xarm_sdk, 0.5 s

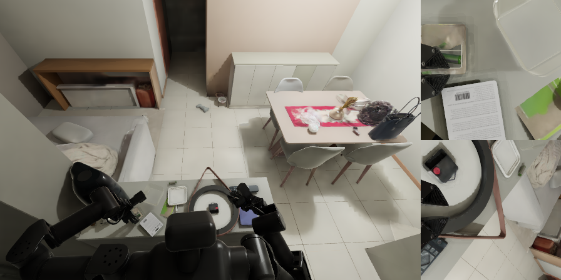R 361 -209 133, 55 46 -69, 70 -71 9, 15. L 280 343 23, 7 -8 -99, -77 -64 0, 8. Camera -75 -50 1149, 65 -4 -76, -4 -100 2
right.set_servo_cartesian([360.9, -208.8, 133.5, 173.0, -45.7, 49.5])
right.set_gripper_position(120)
left.set_servo_cartesian([280.3, 342.9, 22.6, -179.8, -6.0, -50.0])
left.set_gripper_position(65)

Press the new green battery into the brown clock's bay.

right.set_servo_cartesian([360.8, -208.7, 133.5, 172.9, -45.7, 49.5])
right.set_gripper_position(114)
left.set_servo_cartesian([280.8, 343.5, 22.6, -179.8, -6.0, -50.0])
left.set_gripper_position(189)
